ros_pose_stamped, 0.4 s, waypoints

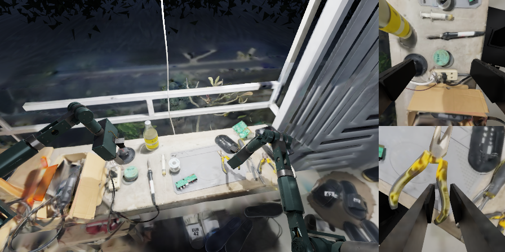R 611 -215 95, 25 23 -94, 69 -73 1, 21. L 587 307 188, 6 -25 -97, -98 -22 0, 80. Base. Camera 107 1 847, 71 0 -71, 0 -100 0
right_pose: {position: {x: 0.6113, y: -0.2151, z: 0.0945}, orientation: {x: -0.915, y: -0.364, z: -0.162, w: 0.061}}
right_gripper: {position: 0.0214}
left_pose: {position: {x: 0.5874, y: 0.3069, z: 0.1883}, orientation: {x: 0.773, y: -0.621, z: 0.104, w: 0.081}}
left_gripper: {position: 0.0800}
base: {forward: 0.0000, left: 0.0000, turn_left: 0.000}

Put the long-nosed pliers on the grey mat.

right_pose: {position: {x: 0.6147, y: -0.2105, z: 0.0786}, orientation: {x: -0.916, y: -0.361, z: -0.161, w: 0.065}}
right_gripper: {position: 0.0106}
left_gripper: {position: 0.0794}
